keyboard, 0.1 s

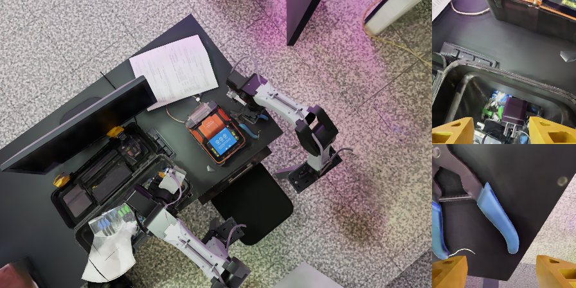R 151 1363 271, 16 98 -11, 58 0 82, 46. L -149 1229 20, 11 82 57, 88 18 -43, 38. Camera 1429, 0 99 11, 100 0 0

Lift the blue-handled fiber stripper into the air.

R> x1 L> f1 x1
